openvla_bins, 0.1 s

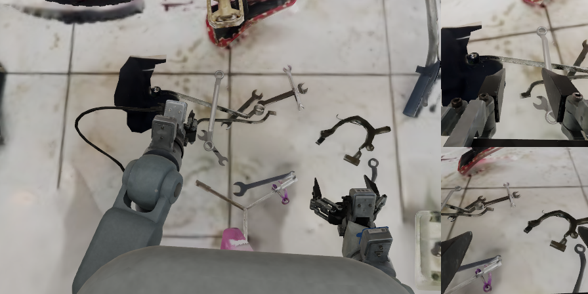R 246 62 979, -4 -65 76, 100 -5 1, 101. L -85 -82 1089, 11 -49 87, 99 16 -4, 37. Camera 1196, 0 -26 -97

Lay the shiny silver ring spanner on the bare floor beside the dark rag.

128 128 128 128 128 128 255 140 125 142 122 128 129 90
